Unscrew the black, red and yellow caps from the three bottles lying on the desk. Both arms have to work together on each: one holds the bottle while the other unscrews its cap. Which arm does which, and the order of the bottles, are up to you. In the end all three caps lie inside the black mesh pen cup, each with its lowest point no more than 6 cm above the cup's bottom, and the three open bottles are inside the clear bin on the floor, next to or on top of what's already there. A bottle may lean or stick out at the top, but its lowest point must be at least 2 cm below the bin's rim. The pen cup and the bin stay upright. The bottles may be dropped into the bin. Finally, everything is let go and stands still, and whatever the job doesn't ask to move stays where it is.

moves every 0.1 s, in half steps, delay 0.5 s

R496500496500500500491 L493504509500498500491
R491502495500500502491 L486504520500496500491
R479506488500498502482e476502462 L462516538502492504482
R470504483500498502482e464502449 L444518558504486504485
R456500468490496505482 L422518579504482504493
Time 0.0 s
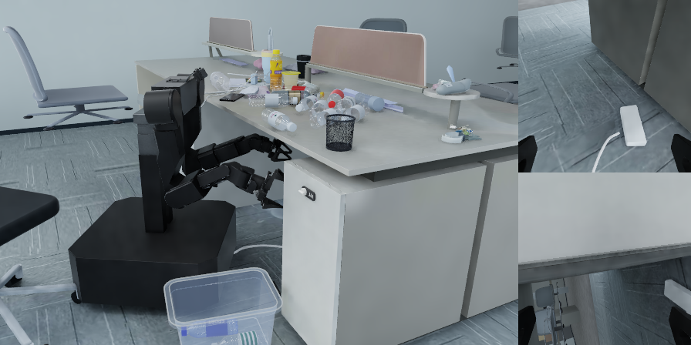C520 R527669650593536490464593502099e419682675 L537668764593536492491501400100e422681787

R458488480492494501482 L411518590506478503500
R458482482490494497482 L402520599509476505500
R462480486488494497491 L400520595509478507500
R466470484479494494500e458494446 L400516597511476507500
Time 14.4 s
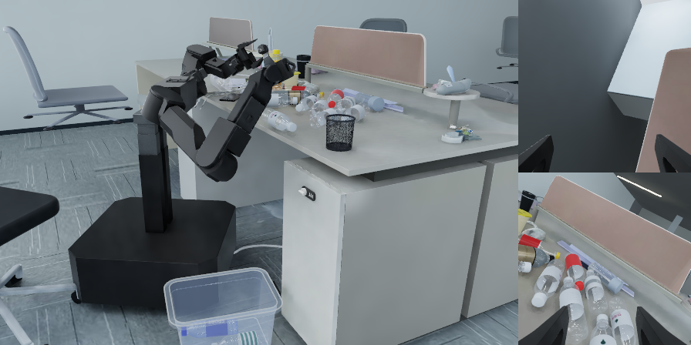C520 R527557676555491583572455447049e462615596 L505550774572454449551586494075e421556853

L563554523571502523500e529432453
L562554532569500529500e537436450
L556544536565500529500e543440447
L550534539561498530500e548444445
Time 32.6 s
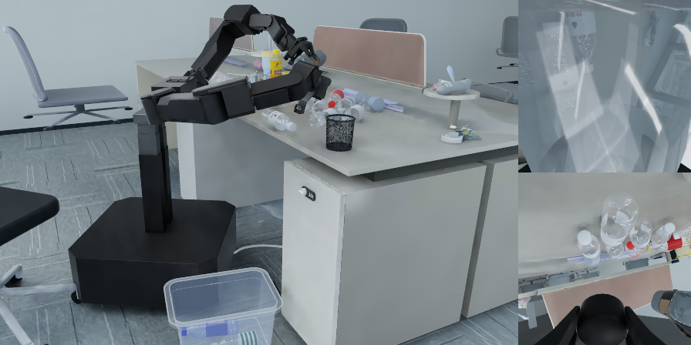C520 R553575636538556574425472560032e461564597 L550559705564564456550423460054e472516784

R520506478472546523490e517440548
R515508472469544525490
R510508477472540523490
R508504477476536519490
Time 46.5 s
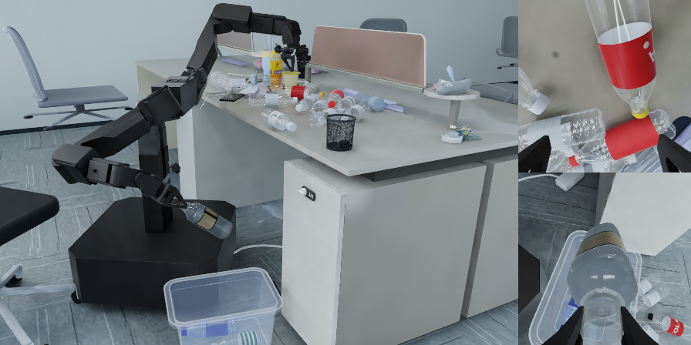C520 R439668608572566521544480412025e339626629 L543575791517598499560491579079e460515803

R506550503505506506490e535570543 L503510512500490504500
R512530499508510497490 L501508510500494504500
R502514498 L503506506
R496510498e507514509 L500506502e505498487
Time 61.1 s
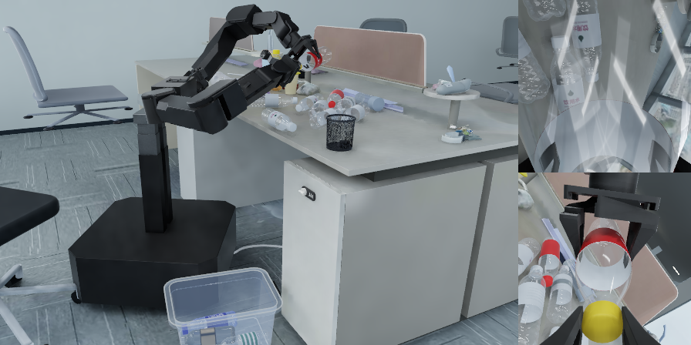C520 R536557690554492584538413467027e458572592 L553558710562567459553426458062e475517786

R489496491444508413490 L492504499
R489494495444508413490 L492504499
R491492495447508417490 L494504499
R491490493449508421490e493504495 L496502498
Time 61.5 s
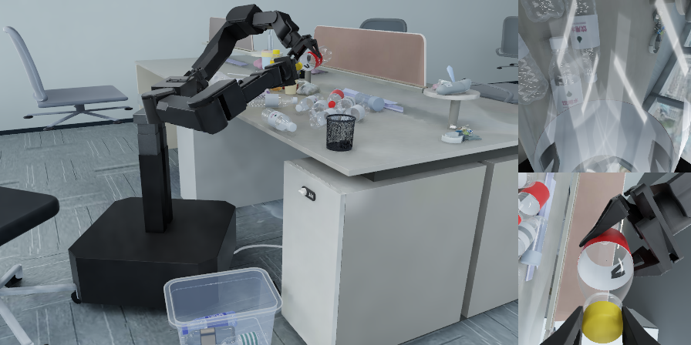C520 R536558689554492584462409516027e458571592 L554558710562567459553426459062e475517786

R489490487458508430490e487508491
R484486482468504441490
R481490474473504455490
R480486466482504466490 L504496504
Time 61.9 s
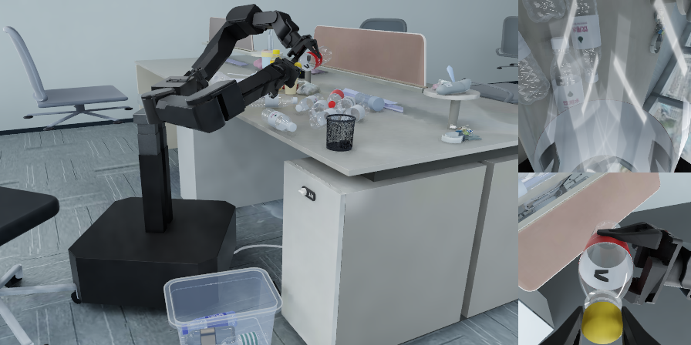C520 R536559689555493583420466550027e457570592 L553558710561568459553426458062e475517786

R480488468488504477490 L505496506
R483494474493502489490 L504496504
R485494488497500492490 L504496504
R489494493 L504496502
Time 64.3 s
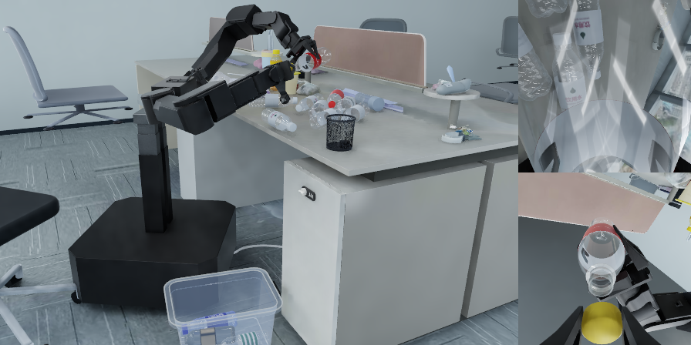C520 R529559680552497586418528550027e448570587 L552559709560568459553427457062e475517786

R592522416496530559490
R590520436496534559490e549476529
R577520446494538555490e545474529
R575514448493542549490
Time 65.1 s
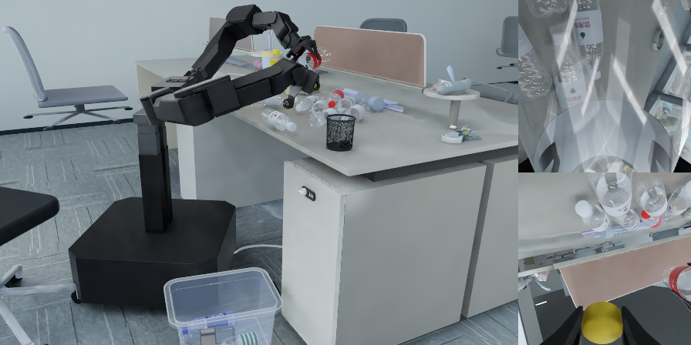C520 R552570644557546568438470572027e451563591 L552559709560568459553427457062e475517786

R530518444473544531490
R526516443471542529490
R519514448473536527490
R513512452474532523490
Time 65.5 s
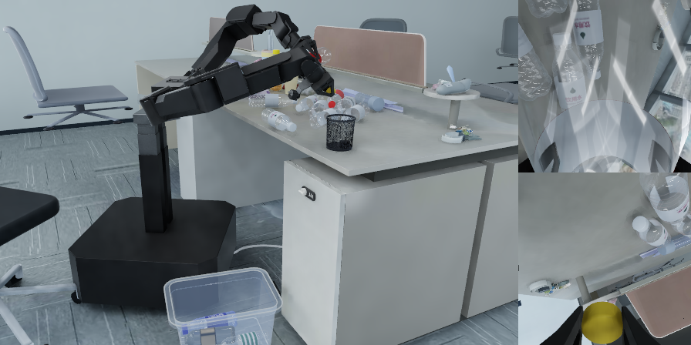C520 R561573631557570544475464590027e457555598 L552559709560568459553427457062e475517786

R510508461480526518490
R507504471484520516490
R506500479487514509490e520480536
R507498489492508505490
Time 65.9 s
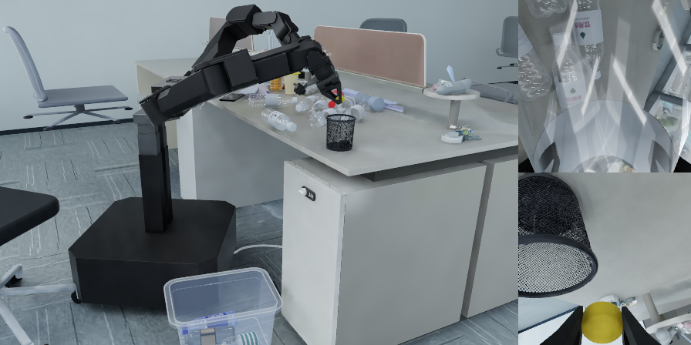C520 R564577619548587512510481598027e463548607 L552559709560568459553427457062e475517786

R506496495494504503490
R506500501
R505500506
R505500506
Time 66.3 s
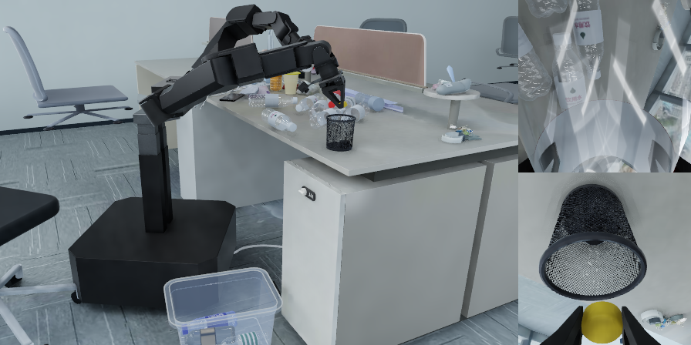C520 R564579612539592496524493597027e468544613 L552559709560568459553427457062e475517786

R505500506
R505500508
R505498506
hold
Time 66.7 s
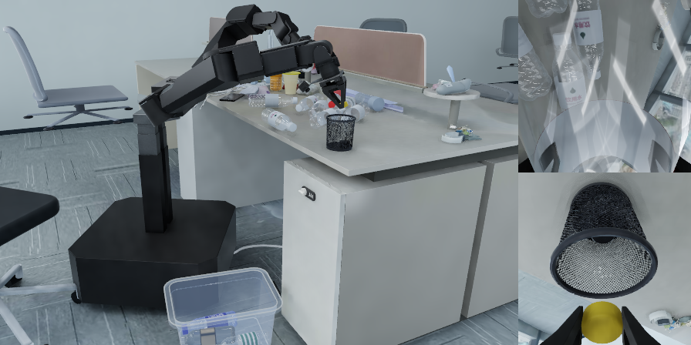C520 R565579611538592494527496596027e468543615 L552559709560568459553427457062e475517786

hold
hold
hold
hold
R500506500
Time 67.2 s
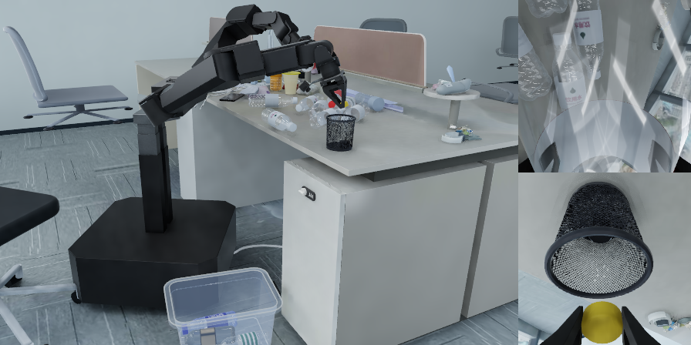C520 R565579612537593493527497596027e469543616 L552559709560568459553427457062e475517786

R500512500500502502490
R500526500501502506490
R502540502501502508490
R506558501501506512490
R510570499502506516490
R512566499501506514490
R512556497501506512490
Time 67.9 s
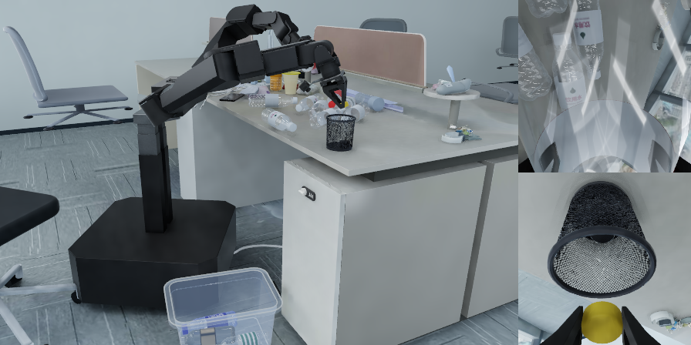C520 R565579611537593492528497596027e470543616 L552559709560568459553427457062e475517786

R508544497503504508490
R508538497
R504530498
R502524498
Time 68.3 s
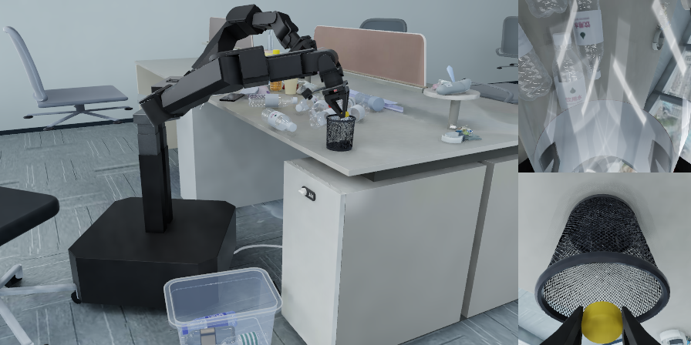C520 R566588611530595491532499595027e473546618 L552559709560568459553427457062e475517786

R502516500
R500512500
R500510500
R500510500
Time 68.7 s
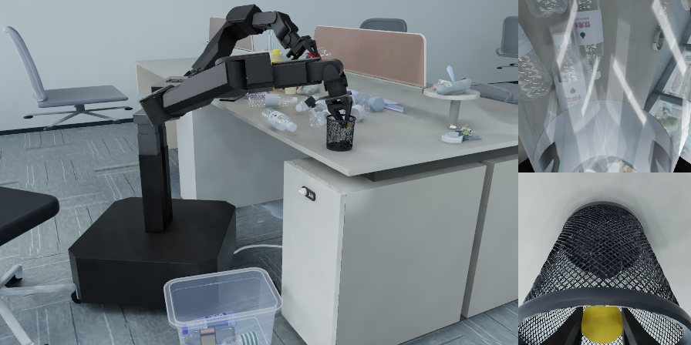C520 R568595610526596491534500594027e477549619 L552559709560568459553427457062e475517786

R500510502502500502514
R500510502502500502508
R500508502502500500505
R500504500
hold
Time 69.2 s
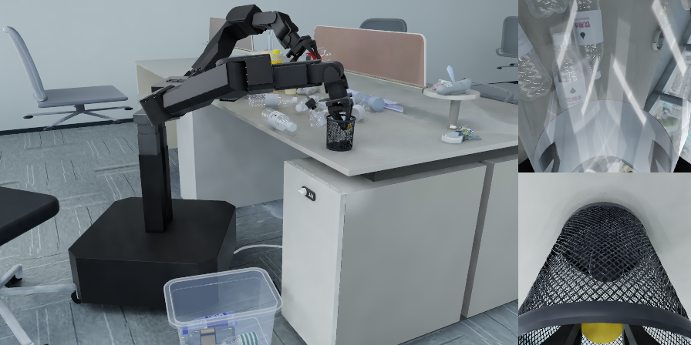C520 R568596610526596491534500594027e477550619 L552559709560568459553427457062e475517786

hold
hold
hold
hold
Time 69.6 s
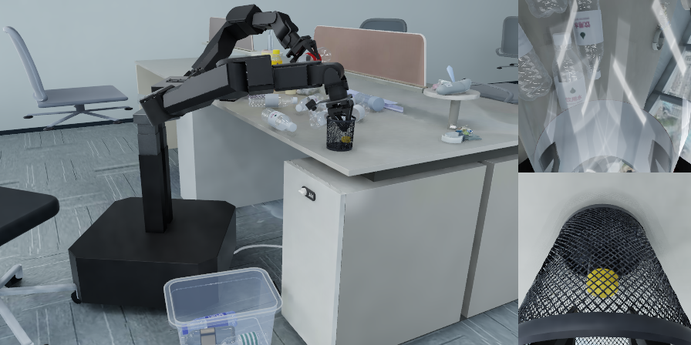C520 R568597610525596491534500594036e478550619 L552559709560568459553427457062e475517786

hold
R498490502
R498478500498500498500
R494448501495500494500
R490422499495500492500
R487418505501500488500
R487434509506500485500
R480460524518498482500
R476470523528502477500
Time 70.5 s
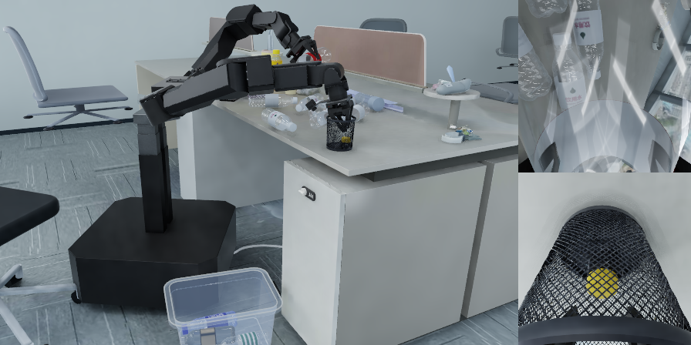C520 R568596610525596491534500594035e477549619 L552559709560568459553427457062e475517786

R463480532542502477500
R457484549550500479500
R452488555553498484507
R450492560555498490507
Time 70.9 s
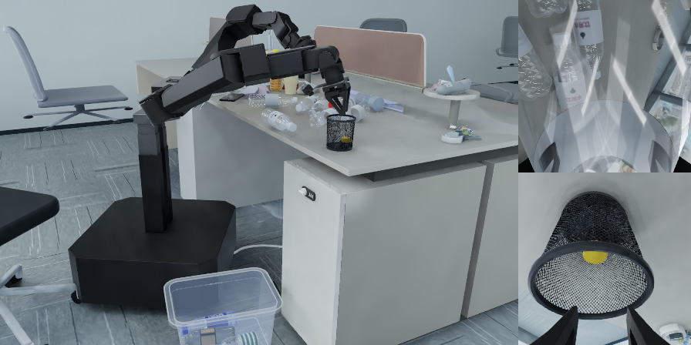C520 R566582614535594496535491593035e471545616 L552559709560568459553427457062e475517786

R452498559556500496511
R448498560558500498508
R450490560558502498506
R448492558557502502500
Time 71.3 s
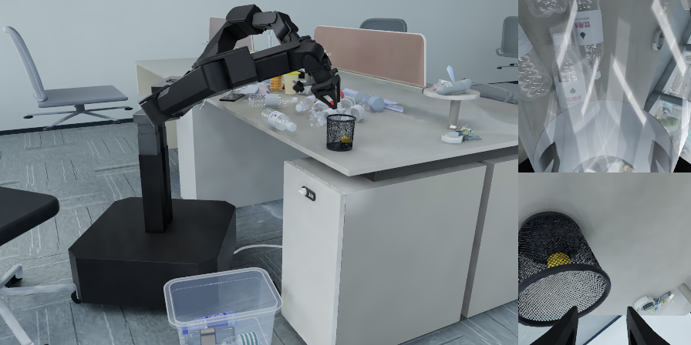C520 R559578622549583528534453581037e460549603 L552559709560568459553427457062e475517786

R448488562557502508500
R448484564557502510500
R451480566556504514500
R451478566556504518500
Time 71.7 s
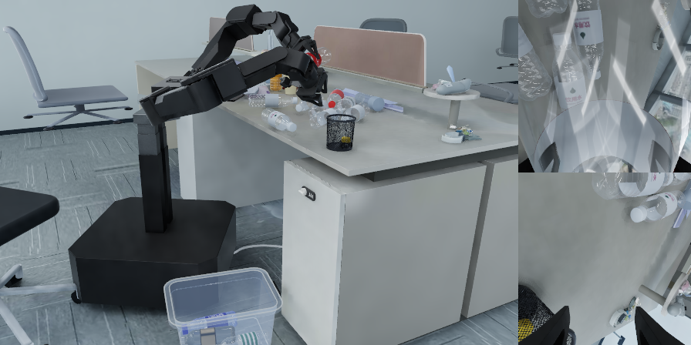C520 R550577636551561560535421551049e452560593 L552559709560568459553427457062e475517786

R455474567555504522500
R457474571555504526500
R462470574549504529500
R460472579548504533500
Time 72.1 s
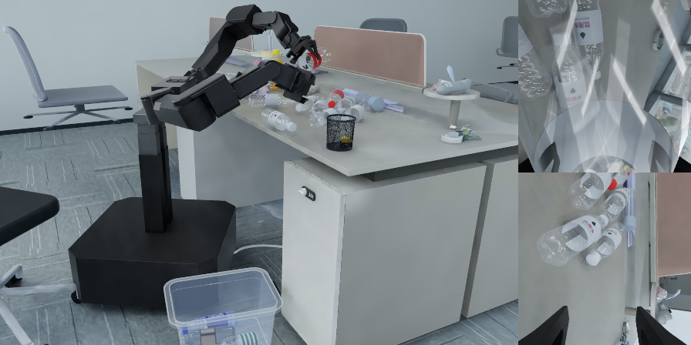C520 R540572651549532581544411508049e448571587 L552559709560568459553427457062e475517786

R468472576539502528500
R470484578529498525500
R489486570520500520500
R498496577509496513500
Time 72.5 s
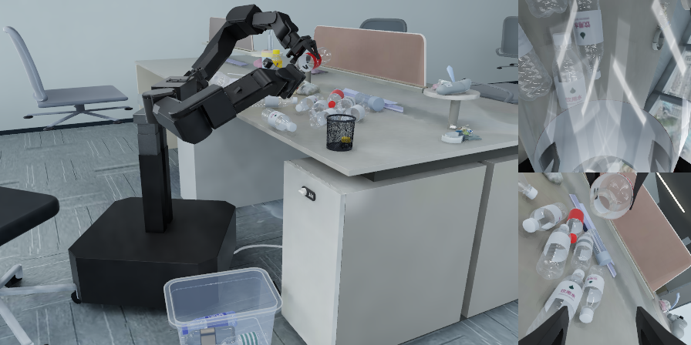C520 R534564665550504586561428468049e446577585 L552559709560568459553427457062e475517786

R514498571505494508500e559506528
R521502564e560508530
R523498544
R519494524
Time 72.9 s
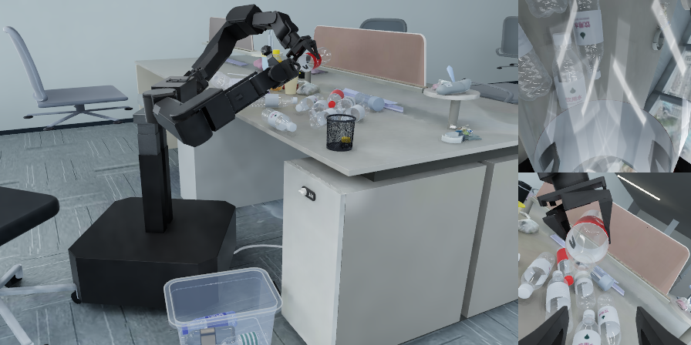C520 R531557676556491582570451447049e449579586 L552559709560568459553427457062e475517786

R515494504
R506496503
R504496504
R504496504
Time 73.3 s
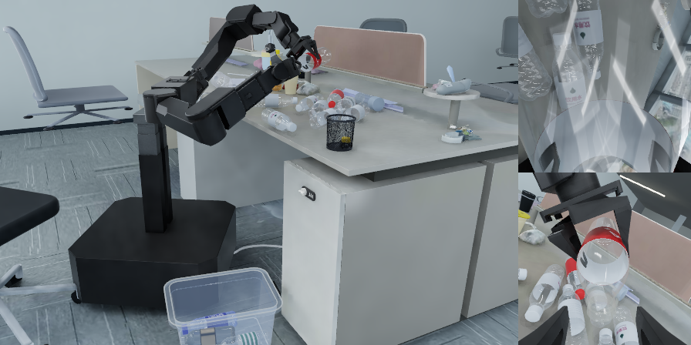C520 R534558688553492584574455449049e458579590 L552559709560568459553427457062e475517786

R502496504498502498491
R502496504498502498491
R500498504500500498482
R500498502500500498482
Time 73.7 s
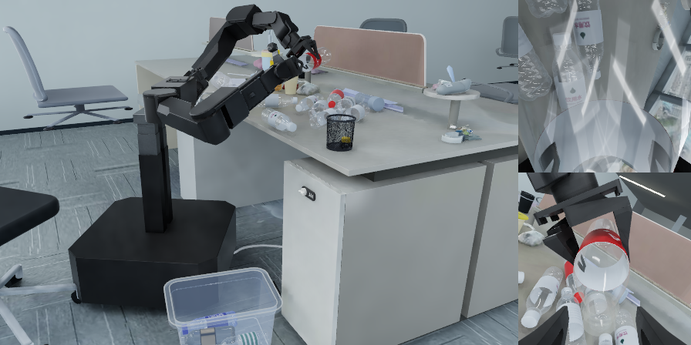C520 R535557689554491584573456448049e460579592 L552559709560568459553427457062e475517786

R500500502500500500482
R502500500500500500484
R502498498500500500486
R502500498500502500491
R502498498500502500491
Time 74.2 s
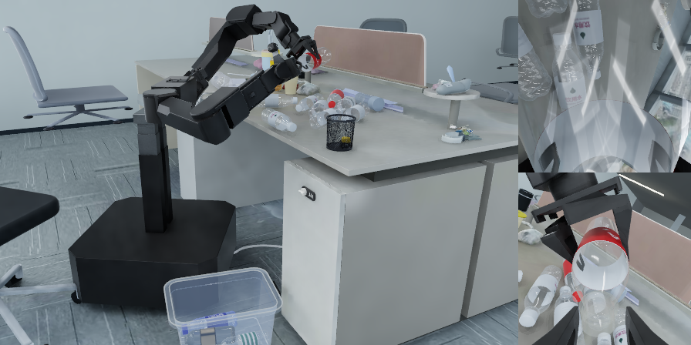C520 R535558689554492584573455448024e460579592 L553559709561568459553427458062e475517786

R500498498500500500491
hold
hold
hold
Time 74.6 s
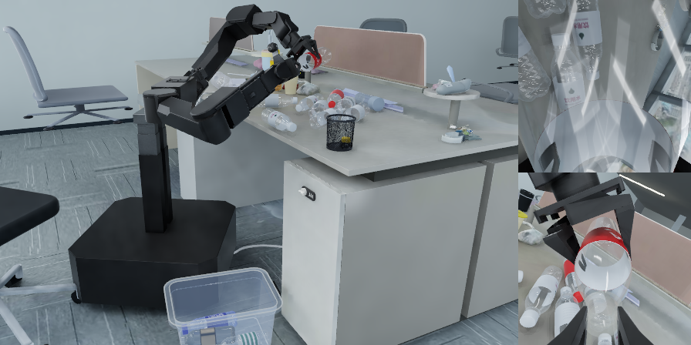C520 R535558689554492584573455448021e460579592 L553559709561568459553427458062e475517786

L500500500500500500514
L500500500500500500514
L500500500500500500510
hold
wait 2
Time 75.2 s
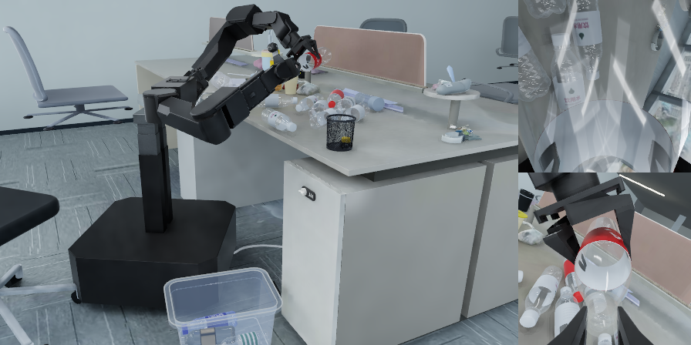C520 R535557689554492584573455448021e460579592 L553559709561568459553427458065e475517786

R495504490 L496494502
R488506481 L492488505
R473508457 L479474510
R459506434 L471460515
R433506417498504504490 L471460525498496500500
R412506411495504507490 L473470531496492504500
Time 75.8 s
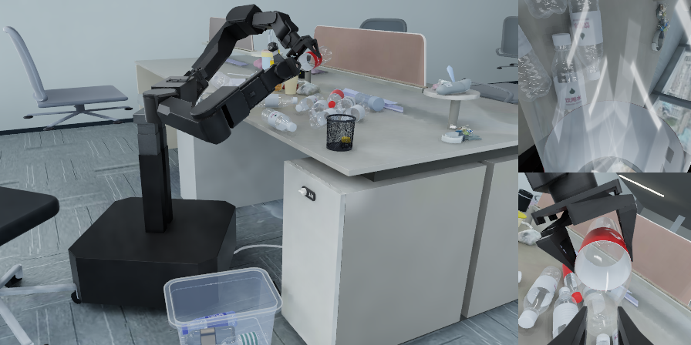C520 R535557689554492584573454448021e459579591 L552559709561568459553427458075e474517786

R394506413491504507490 L480484540495484513500
R391502417491506509490e362512468 L487494548492476521500
R383500426489506507490e357512479 L500498558487466526500
R384508428491508509490 L507500566481458532500
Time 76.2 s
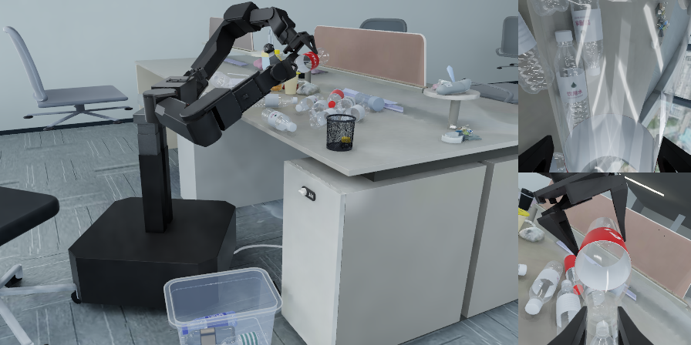C520 R529558678555493583573457448021e447580586 L548553711560568459555427459075e471515787

R384520430491510511490 L520502572479450530500
R382518432493510509490 L526504572477444529500
R382522434493512507490 L523512566477444531500
R385528436493514509490 L522518560477444531500
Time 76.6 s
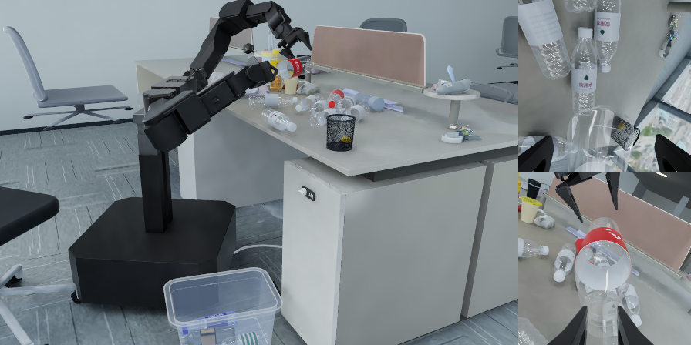C520 R511558661558501582575459448021e424581580 L543553717555575462569434470075e466513789

R389542439493516509490 L524524556477442529500e504508522
R395552441493518509490e348488581 L522528554477442529500e504510522
R402572446493520513490e361488589 L521534546473444527500
R412590447492522517490 L525538548477442527500
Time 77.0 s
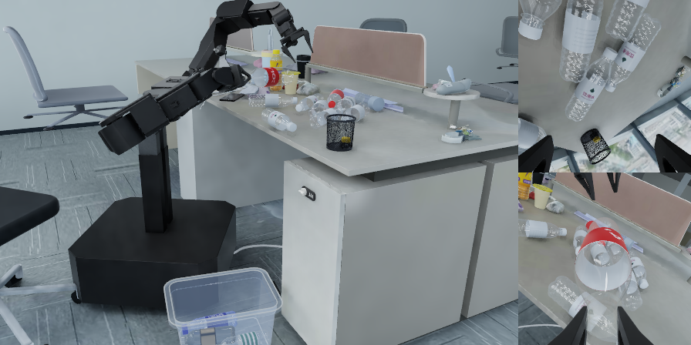C520 R488562646562510578575463445021e393582581 L545554728547582467588453509075e464513791

R421602458494518517490 L523540546477442527500
R432604463496518517490 L529540545478442524500
R442612470496518517490 L529542545478440524500
R451616473494518515490 L533540545478438522500
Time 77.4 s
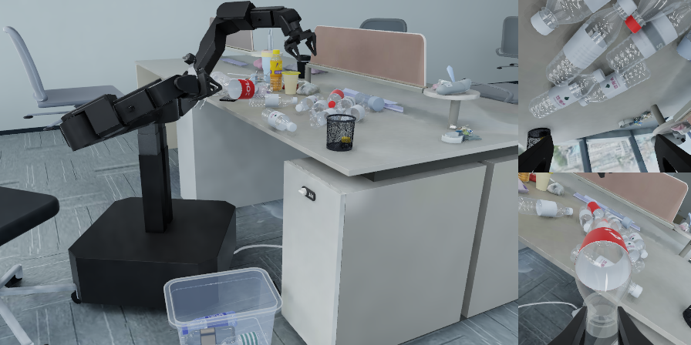C520 R464572631571520568569464438021e361583595 L552557739544585470578481560075e464513794

R458618480495516513490 L535534543480440520500
R464620482497518512490 L539528544480438518500
R472622485497518512490e477566545 L543526542482436518500
R478624486498518514490e482564542 L542524540484436516500
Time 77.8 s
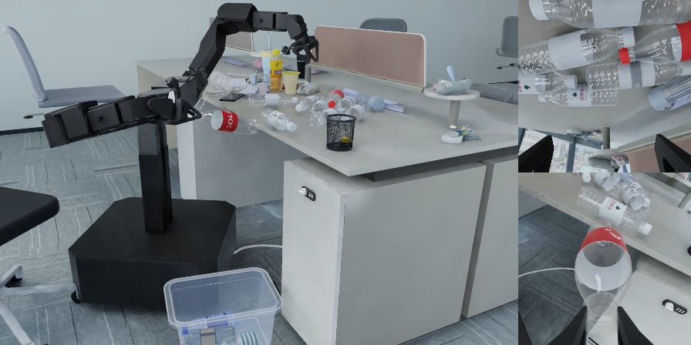C520 R450595621576534555564467431021e344589610 L557563748541587473544508590075e466514793

R485622494500516516490 L547524541485436514500
R495624488498518514490 L545522543483436514500
R499624490499520514490 L547520543485436514500
R503626488499522514490 L547520545485436514500
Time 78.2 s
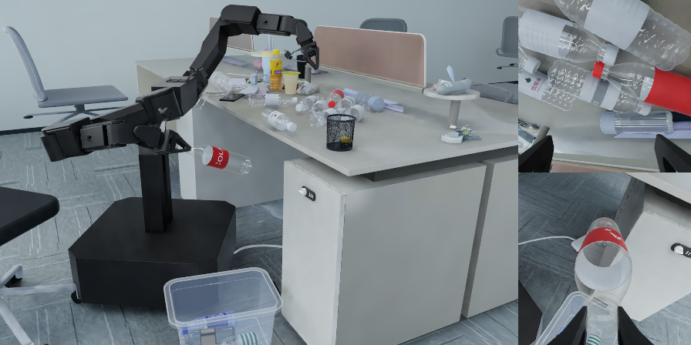C520 R442621614579545541557469424021e338602619 L563570757538589476495527596075e471517791

R505626489500522516490e513564525 L549516541487440509500
R509624489502522516490e516560520 L547512543489444507500
R506612495502516516490 L540508536490452505500
R509598493501516512490 L538506532492458505500
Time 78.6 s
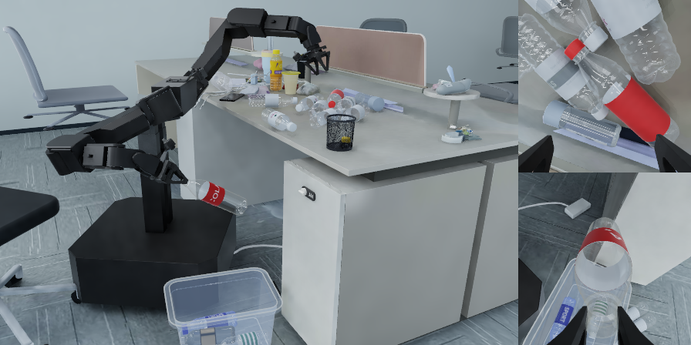C520 R440647610577557528551472419021e337616625 L570576766536592483448535578075e479521786

R508576497503512512490 L527504523494468503500
R504564500503510510490 L524504518496474500500e528528483
R502544500501506506490e523558532 L513500511496482502500
R503532506504506504490e524562540 L514500501496490500500
